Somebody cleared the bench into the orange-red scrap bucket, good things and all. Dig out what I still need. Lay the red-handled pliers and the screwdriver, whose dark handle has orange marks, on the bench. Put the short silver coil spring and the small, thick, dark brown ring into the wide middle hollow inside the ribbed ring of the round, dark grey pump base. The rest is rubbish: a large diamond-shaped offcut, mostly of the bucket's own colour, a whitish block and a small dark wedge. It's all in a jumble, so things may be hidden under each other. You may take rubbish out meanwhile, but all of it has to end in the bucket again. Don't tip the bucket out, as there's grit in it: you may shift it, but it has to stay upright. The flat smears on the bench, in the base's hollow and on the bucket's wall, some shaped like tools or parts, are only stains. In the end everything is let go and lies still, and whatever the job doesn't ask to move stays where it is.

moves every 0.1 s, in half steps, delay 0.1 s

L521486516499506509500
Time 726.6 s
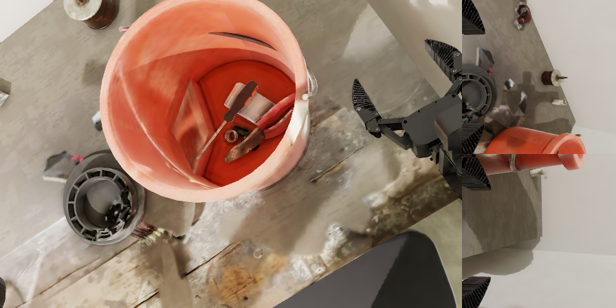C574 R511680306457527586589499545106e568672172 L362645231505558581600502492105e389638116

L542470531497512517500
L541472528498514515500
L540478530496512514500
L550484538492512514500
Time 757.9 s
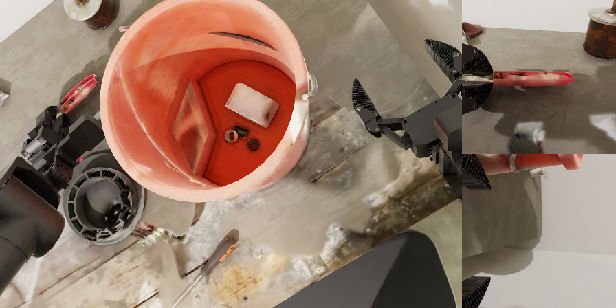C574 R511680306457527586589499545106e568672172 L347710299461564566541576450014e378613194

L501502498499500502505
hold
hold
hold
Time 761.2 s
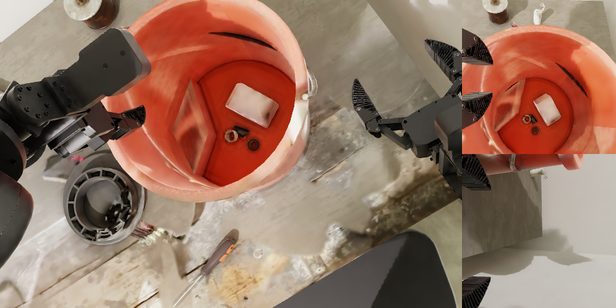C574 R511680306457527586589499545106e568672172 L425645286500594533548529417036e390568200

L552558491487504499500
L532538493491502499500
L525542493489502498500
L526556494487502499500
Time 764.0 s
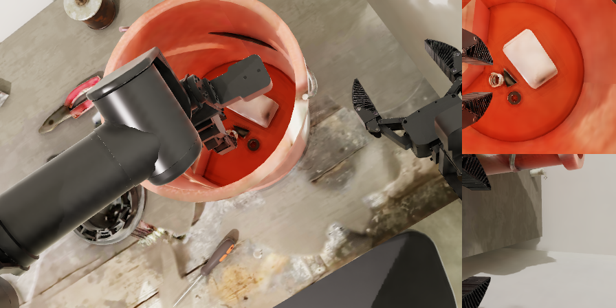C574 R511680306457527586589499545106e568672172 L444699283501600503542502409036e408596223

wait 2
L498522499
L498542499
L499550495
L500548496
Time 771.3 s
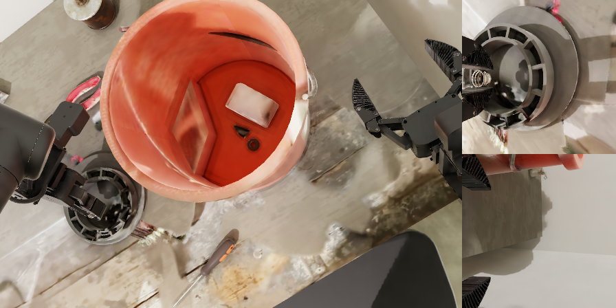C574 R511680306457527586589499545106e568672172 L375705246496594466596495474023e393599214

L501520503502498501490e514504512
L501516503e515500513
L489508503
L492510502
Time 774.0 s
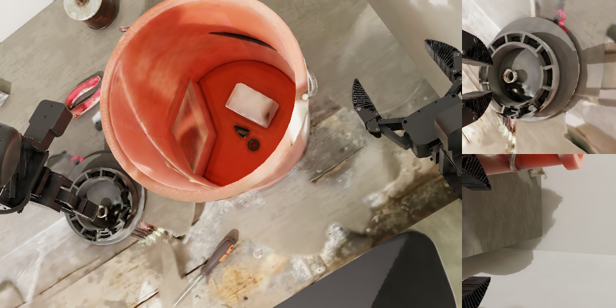C574 R511680306457527586589499545106e568672172 L377692247496597475597498476033e388586206

L541388521538500494500e461418404
L536388521539500497500
L543394522537498496500
L552394526536498493500
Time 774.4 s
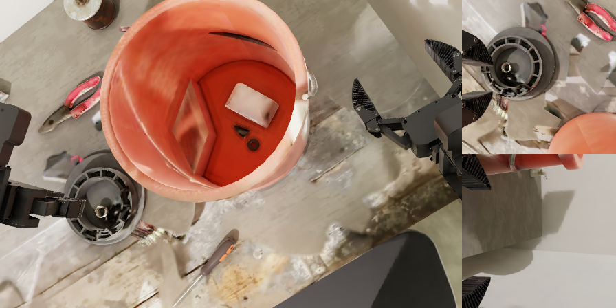C574 R511680306457527586589499545106e568672172 L384673250499600499597501476033e380573188

L561400531535498495500
L566406534534496497500e499466442
L578420533528498495500e508464466
L581432535523496497500
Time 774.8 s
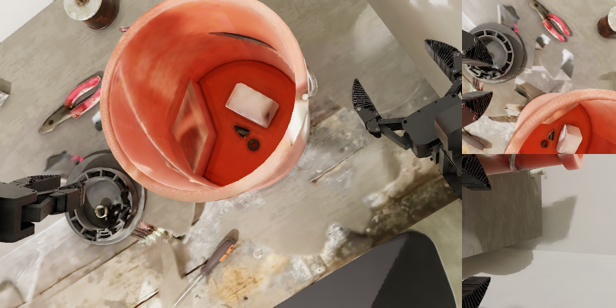C574 R511680306457527586589499545106e568672172 L399651257503596526598502480033e377566174

L574458531513498498500
L567478527507500500500
L566486526505498499500
L544492516
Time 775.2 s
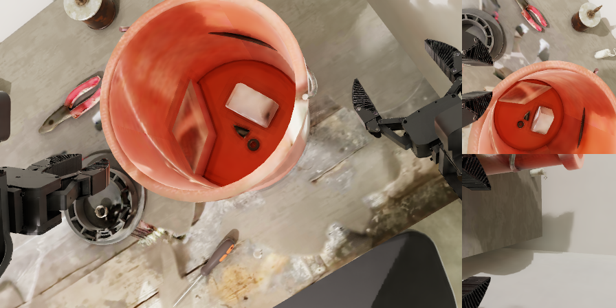C574 R511680306457527586589499545106e568672172 L414643264504593535598502483033e381561175

L542504515500498500500
L556510523498494499500
L567514525497496498500
L544510516
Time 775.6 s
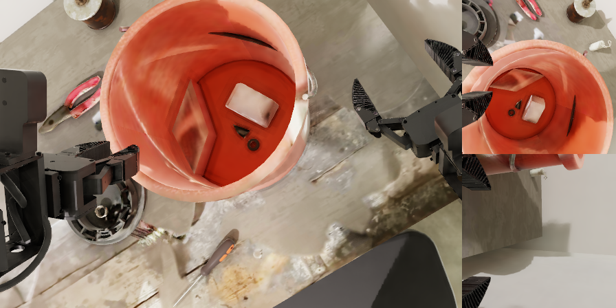C574 R511680306457527586589499545106e568672172 L425643268504593535599501486033e386557181

L539518516496496500500
L551530520491494499500
L559538522489494498500
L535524516494496499500
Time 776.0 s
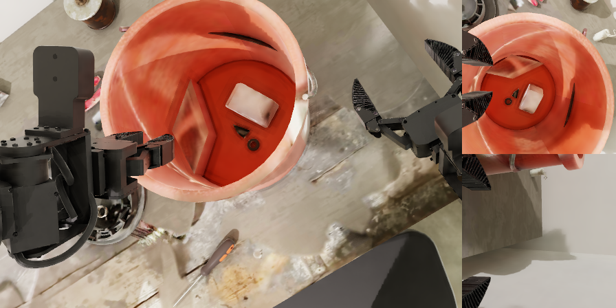C574 R511680306457527586589499545106e568672172 L435648272504595531599499489033e393556190

L530532513493496500500
L538546515489494498500
L546558513485494498500
L527538509491496499500
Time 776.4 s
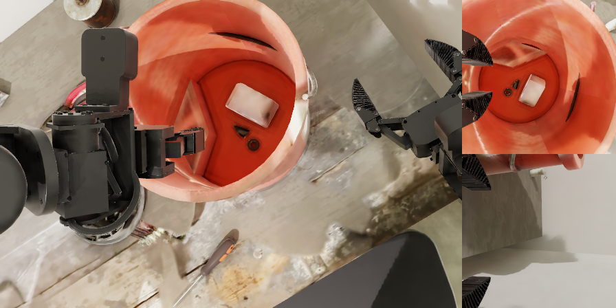C574 R511680306457527586589499545106e568672172 L442656274504597524600498493033e399557200

L521542508491496499500
L525554510487494499500
L528570507481494501500e523558560
L516546505488496500500e503554539
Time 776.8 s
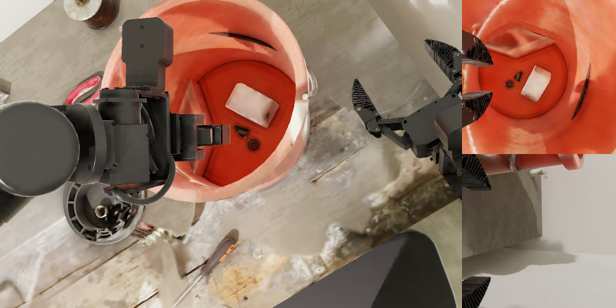C574 R511680306457527586589499545106e568672172 L447664276504598518600497496033e405561208

L521548503489496498500
L520558505487494499500
L521574500482494499500e520576546
L509550501488496500500e499568530
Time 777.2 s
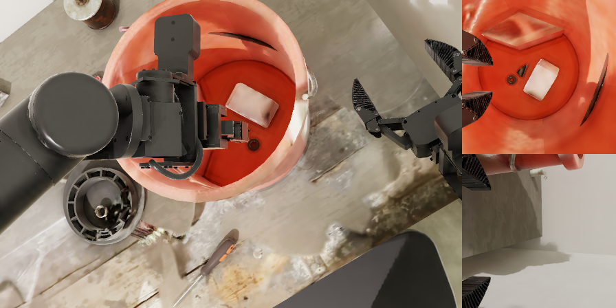C574 R511680306457527586589499545106e568672172 L451677277502600507600498500033e408572217

L513550501492494498500
L511558504492494498500
L510570499491494499500e504574521
L506550497493494500500e491568511
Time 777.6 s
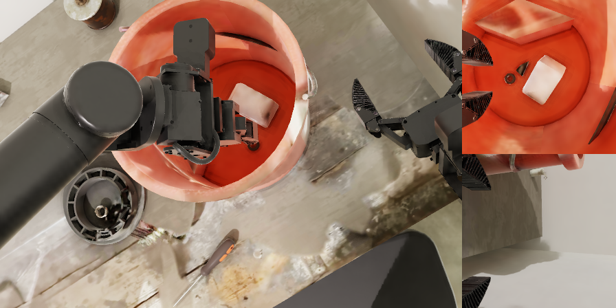C574 R511680306457527586589499545106e568672172 L453687277503600501600497504033e410583222

L510542499498494496500
L507536504
L503536499498496499500
L501528498e488548497
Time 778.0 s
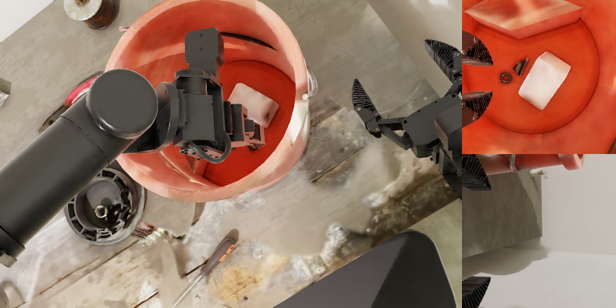C574 R511680306457527586589499545106e568672172 L453696277503600499600498507033e409593223

L501524498e482550494
L508520498
L506514501501498498500
L503512502
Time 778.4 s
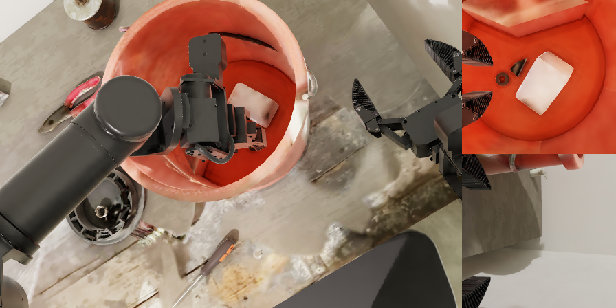C574 R511680306457527586589499545106e568672172 L453702277502600498600498509033e407601223

L504512500e493530496
L503512499e491536495
L505512499499496497500
L504506500
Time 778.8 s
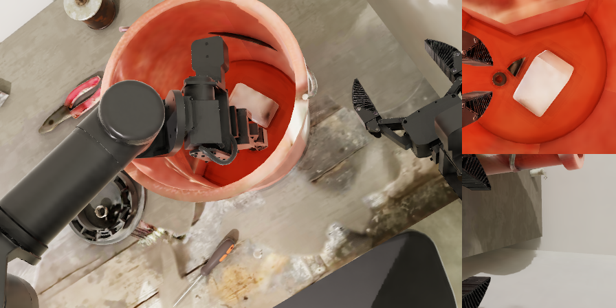C574 R511680306457527586589499545106e568672172 L453704277502600499600498509033e406606222

hold
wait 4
L500504500
L500510500
L499514502
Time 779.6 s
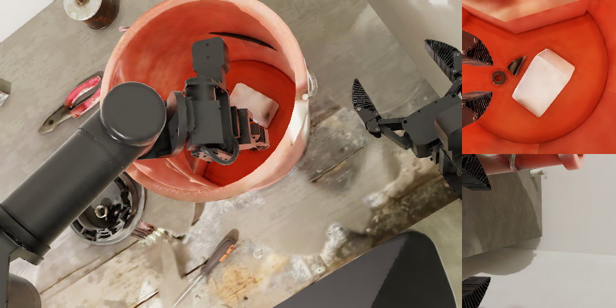C574 R511680306457527586589499545106e568672172 L453705277502600498599498510033e406607222

L499514502
L500514500e498526496
L499514497e498530496
L504514498
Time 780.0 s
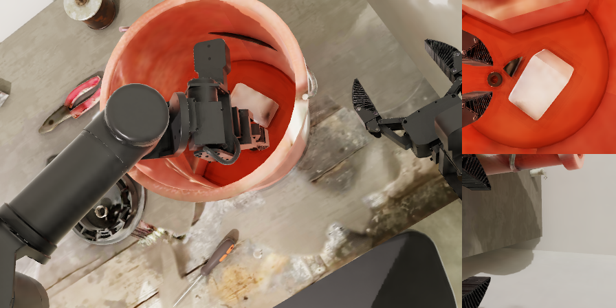C574 R511680306457527586589499545106e568672172 L453708277502600499599498510033e406610222

L502512501
L500512500
L503510499
L502512501
